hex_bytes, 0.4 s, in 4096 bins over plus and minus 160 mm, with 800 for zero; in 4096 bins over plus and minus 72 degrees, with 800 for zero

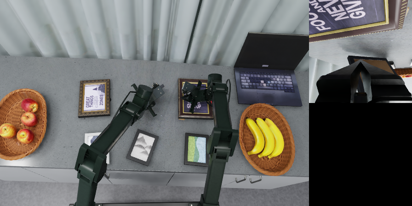R 183 1051 531, -68 70 22, -33 -1 -94, 0. L 5 1002 515, 22 71 67, -57 -46 68, 16. Camera 1135, 3 90 43, 100 -4 0

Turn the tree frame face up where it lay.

800800800800800800FFF93069E8FE78A770A87FEF
